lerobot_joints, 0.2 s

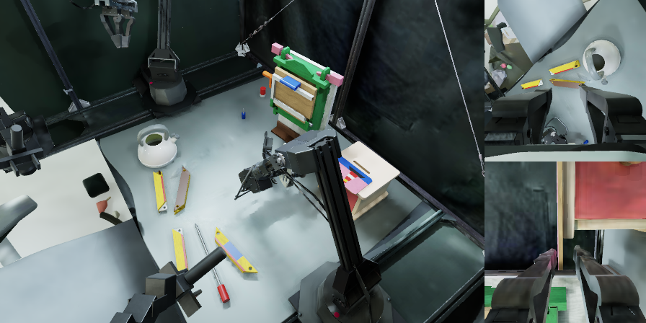R joints 2 33 25 -79 96 60, 199 -144 108, 98 -18 -2, -2 0 -100, 16. L joints -40 -38 10 -2 89 90, -151 293 366, -33 -35 -88, 58 66 -48, 30. Camera -311 -529 794, 35 55 -76, 84 -55 -1
{"right_j1.pos": 2.0, "right_j2.pos": 32.9, "right_j3.pos": 25.3, "right_j4.pos": -78.5, "right_j5.pos": 96.4, "right_j6.pos": 59.7, "right_grip.pos": 26, "left_j1.pos": -40.1, "left_j2.pos": -38.2, "left_j3.pos": 10.2, "left_j4.pos": -1.9, "left_j5.pos": 88.8, "left_j6.pos": 89.8, "left_grip.pos": 48}

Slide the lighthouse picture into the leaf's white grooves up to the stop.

{"right_j1.pos": 2.4, "right_j2.pos": 31.9, "right_j3.pos": 26.1, "right_j4.pos": -78.6, "right_j5.pos": 96.4, "right_j6.pos": 59.6, "right_grip.pos": 0, "left_j1.pos": -40.1, "left_j2.pos": -38.2, "left_j3.pos": 10.2, "left_j4.pos": -1.9, "left_j5.pos": 88.8, "left_j6.pos": 89.8, "left_grip.pos": 49}
